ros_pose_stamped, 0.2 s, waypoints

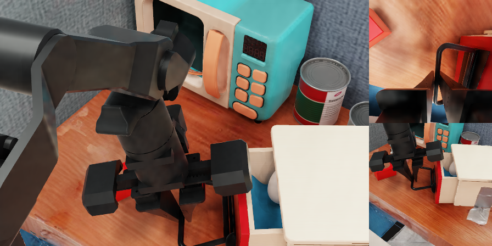R 247 56 35, 14 -22 -97, 64 -73 26, 6. Camera -25 -185 591, 51 45 -73, 66 -75 0
pose: {position: {x: 0.2472, y: 0.0564, z: 0.0348}, orientation: {x: 0.929, y: 0.346, z: 0.026, w: 0.128}}
gripper: {position: 0.0056}

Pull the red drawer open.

pose: {position: {x: 0.2376, y: 0.0667, z: 0.0361}, orientation: {x: 0.929, y: 0.347, z: 0.025, w: 0.123}}
gripper: {position: 0.0000}
